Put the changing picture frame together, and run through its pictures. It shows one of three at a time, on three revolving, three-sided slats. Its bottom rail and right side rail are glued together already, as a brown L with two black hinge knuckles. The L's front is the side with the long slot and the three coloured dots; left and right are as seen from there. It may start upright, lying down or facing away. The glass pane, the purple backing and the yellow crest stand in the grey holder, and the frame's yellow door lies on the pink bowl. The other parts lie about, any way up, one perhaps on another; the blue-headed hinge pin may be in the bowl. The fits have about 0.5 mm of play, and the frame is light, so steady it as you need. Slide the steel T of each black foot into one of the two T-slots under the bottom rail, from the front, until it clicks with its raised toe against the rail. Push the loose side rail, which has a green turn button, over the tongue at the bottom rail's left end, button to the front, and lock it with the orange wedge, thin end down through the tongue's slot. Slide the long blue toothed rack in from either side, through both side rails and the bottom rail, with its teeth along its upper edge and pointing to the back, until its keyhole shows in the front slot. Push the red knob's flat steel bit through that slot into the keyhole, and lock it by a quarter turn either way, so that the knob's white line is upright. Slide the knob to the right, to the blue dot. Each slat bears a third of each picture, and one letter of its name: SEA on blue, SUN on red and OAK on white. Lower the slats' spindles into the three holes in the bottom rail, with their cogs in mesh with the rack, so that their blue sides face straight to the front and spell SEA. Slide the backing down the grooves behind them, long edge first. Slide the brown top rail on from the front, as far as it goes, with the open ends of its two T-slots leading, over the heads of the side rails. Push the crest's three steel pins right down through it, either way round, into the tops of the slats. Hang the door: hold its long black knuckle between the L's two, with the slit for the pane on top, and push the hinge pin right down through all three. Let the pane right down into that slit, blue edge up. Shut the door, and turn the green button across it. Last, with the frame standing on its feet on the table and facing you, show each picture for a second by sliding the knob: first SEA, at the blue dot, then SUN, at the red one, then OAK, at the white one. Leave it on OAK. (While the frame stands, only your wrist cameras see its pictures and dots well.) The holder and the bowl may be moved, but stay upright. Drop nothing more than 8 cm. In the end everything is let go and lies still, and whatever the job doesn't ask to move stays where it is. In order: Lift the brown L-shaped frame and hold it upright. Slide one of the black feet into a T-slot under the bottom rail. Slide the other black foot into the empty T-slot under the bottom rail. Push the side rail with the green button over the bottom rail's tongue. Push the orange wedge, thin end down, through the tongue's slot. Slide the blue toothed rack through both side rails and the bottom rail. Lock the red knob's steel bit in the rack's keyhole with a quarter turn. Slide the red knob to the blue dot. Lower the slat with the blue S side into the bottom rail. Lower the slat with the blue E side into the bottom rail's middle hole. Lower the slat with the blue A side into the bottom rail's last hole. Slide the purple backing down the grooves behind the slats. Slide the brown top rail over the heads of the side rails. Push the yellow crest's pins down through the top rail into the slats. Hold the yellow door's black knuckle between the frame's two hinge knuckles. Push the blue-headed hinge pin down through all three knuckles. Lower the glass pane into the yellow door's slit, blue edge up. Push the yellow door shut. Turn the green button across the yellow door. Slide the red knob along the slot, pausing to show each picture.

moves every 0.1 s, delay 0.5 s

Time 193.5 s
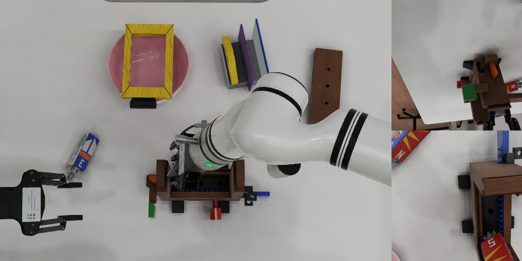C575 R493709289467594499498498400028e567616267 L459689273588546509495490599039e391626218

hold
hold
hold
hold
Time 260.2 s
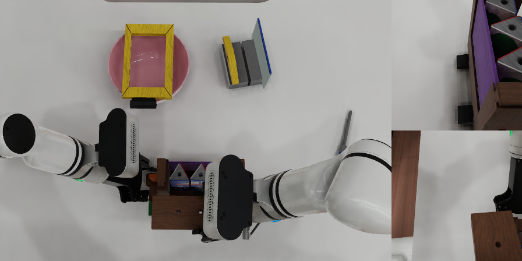C575 R502707272450586500501501600052e590636246 L482735288550587498500498400036e420630254

L500500500500500500477
hold
hold
hold
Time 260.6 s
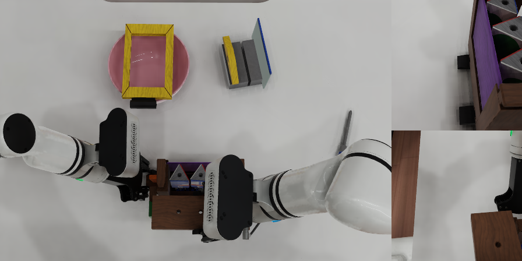C575 R502707272450587500501501600052e590636246 L482735289550587499499499400024e420630254

hold
R500499503
R500499506500499499490
R500498507
R499498504
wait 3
R499500500
R499500501
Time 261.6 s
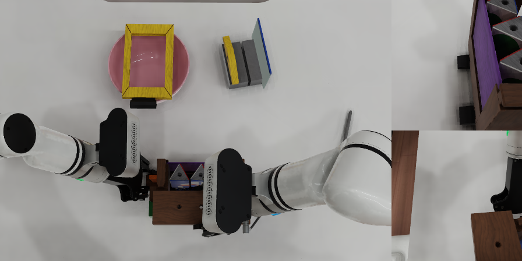C575 R502707274451587500500500600052e589635248 L482735289550587499499499400024e420630254

R499500503
R498499505
R499500506
R499500506
R500500506
R500500508
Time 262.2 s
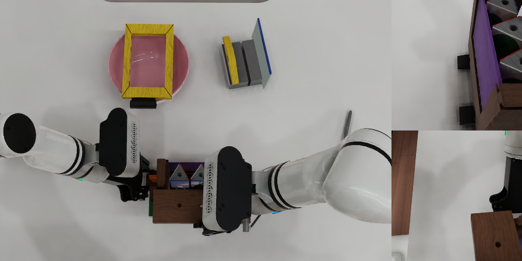C575 R502707274451587499500501600052e589635248 L482735289550587499499499400024e420630254

R500500508
R500500509
R500500506
R500500502
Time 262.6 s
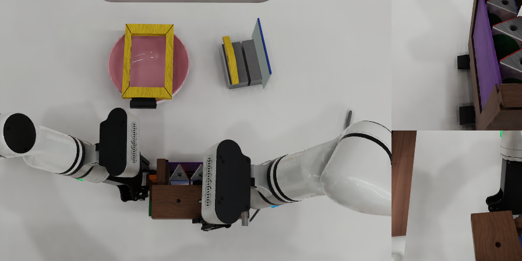C575 R502707276451587499500501600052e588635249 L482735289550587499499499400024e420630254

hold
hold
hold
hold
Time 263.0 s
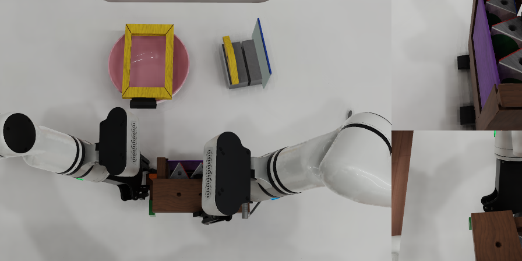C575 R502707279451587499500501600052e587634250 L482735289550587499500499400024e420630254

R499500502500500499490
R499501504499499499490
R500501507
R500501509
R500501509
R500501508
R500501508
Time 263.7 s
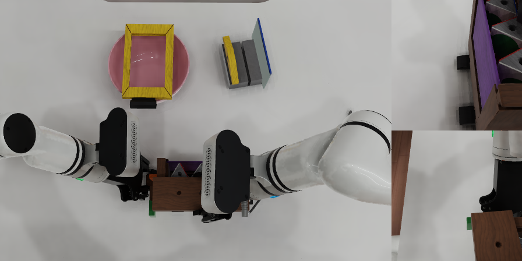C575 R502707279451587499499501600052e586634251 L482735289550587499499499400024e420630254

R500501508
R500501507
R500501503
R500501502
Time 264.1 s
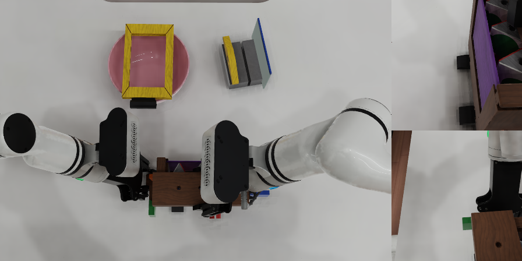C575 R502707281451587497499503600052e585633252 L482735289550587499499499400024e420630254

R500501502
R500501502
hold
hold
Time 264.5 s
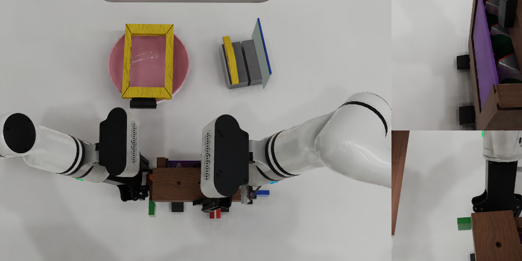C575 R502707283451587497499502600052e584633253 L482735289550587499499499400024e420630254

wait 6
R500501506
R500501509
R500501509
R500501510502501499490
R500501509
R500501508
R500501508
R500501510
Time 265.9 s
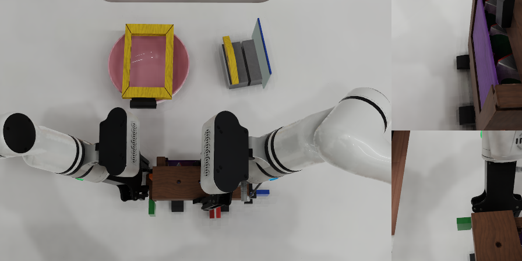C575 R502707284451587497499503600052e583632254 L482735289550587499499499400024e420630254

R500501508
R501501505
R501501503
R500501502
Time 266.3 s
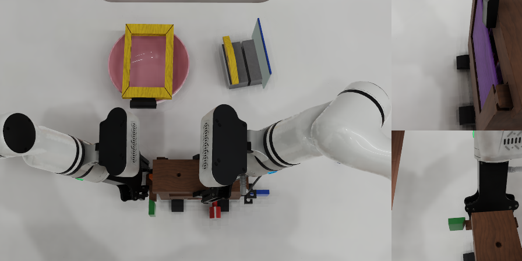C575 R502707286452588497499502600052e582632255 L482735289550587499499499400024e420630254

R500501502
R500501503
R500501503
R501501502
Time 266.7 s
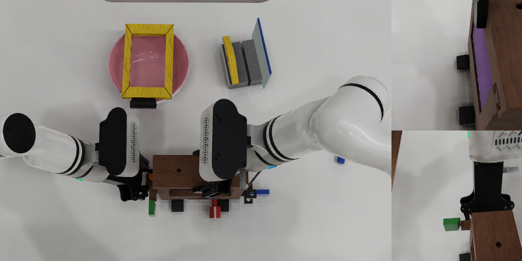C575 R502707288452588498499502600052e582631255 L482735289550587499499499400024e420630254

R501501502
R500501503
R500501503
R501501502
R501501502
R500501501 L501500500500500500514
R500501500 L501500500500500500512
R500501500501500500514 L500500500500500500510
R501501500501500500508 L497500503
R501501500500501500506 L497500503
L498500503
R502501499
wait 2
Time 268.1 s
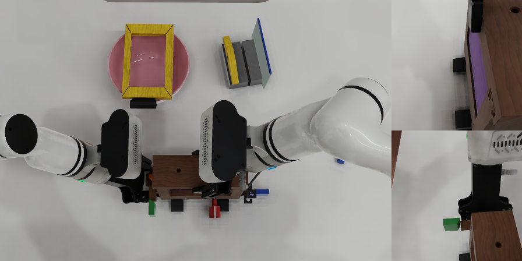C575 R501707288452588499499501600055e582632255 L483734288550586498499499400034e420630254

hold
L494491500
L488481500
R505491500 L487479501
R509482501 L489481499
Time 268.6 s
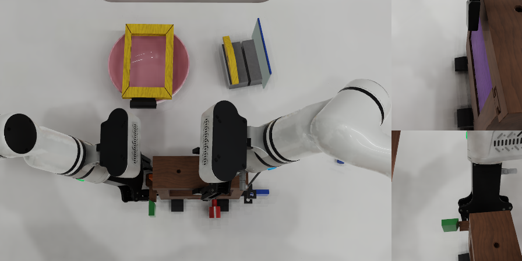C575 R501707288452588499500501600059e582632255 L483734288550586499499499400035e420629254

R512472506502503500500 L494489498
R513468509503507500500 L498496498
R511466518507516500470 L501499497
R510466525509523499470
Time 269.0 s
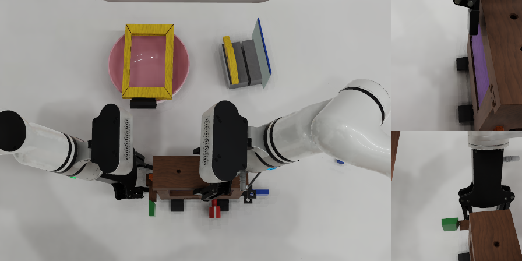C575 R502707288452588499500501600059e583631255 L480730289550587499500499400035e416626254

R508471528511525501481
R509478531511527502500
R510489531510528503500
R508496530510528503500
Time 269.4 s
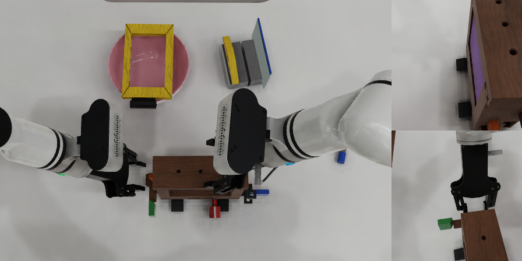C575 R507696291453588506510499599053e588628255 L477726289550587499499499400035e412623254

R509507528509528504500
R507512527508528506500
R508526525505528509500
R508536525503528511500
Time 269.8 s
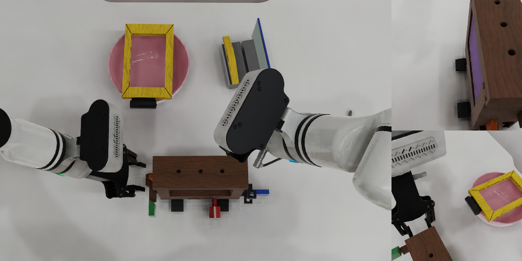C575 R512686303460585535549487586029e592628252 L477726289550587499499499400035e412623254

R509545521501525511500
R505546517501522511500
R503537511500515509500e510459548
R507526514502509504500e504454551
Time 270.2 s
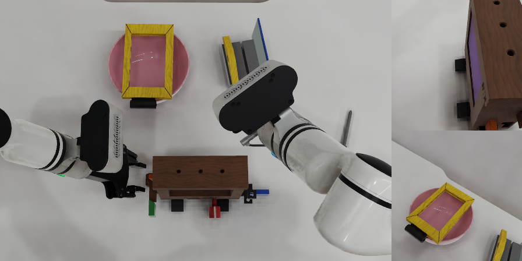C575 R517689317475576560582483555029e586638246 L477726289550587499499499400035e412623254

R510514511502504499500e498475527
R502503504502499497500
R498499501
hold
